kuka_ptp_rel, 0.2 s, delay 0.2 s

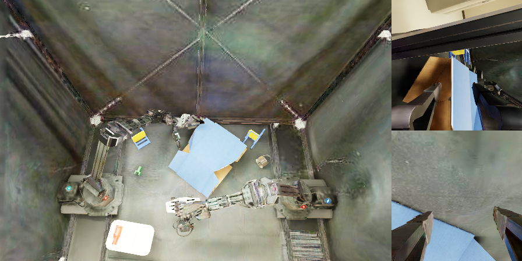R joints 10 41 -26 -21 75 -81, -22 69 56, 34 5 -94, -13 99 1, 52. L joints 54 37 3 82 -56 49, 361 -13 115, -7 -96 -29, -22 -26 94, 46. Camera -234 23 1239, 44 -1 -90, 2 -100 1

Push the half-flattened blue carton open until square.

L: PTP_REL {A1 -0.50, A2 0.68, A3 -1.07, A4 -0.09, A5 0.43, A6 -0.40}
L: GRIP(45.5)
